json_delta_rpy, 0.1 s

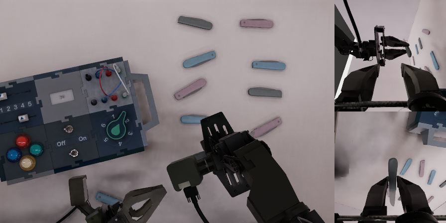R 271 -178 147, 0 1 -100, 94 34 1, 19. L 203 -56 202, 50 -87 1, 0 -1 -100, 44. Camera 301 -4 844, 8 -11 -99, -4 -99 11

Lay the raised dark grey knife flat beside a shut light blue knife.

{"right": {"position": {"x": -0.8, "y": 0.9, "z": -10.9}, "rotation": {"roll": 0.0, "pitch": 0.0, "yaw": -1.9}, "grip": 0.00}, "left": {"position": {"x": -3.8, "y": 5.5, "z": 0.7}, "grip": 0.64}}
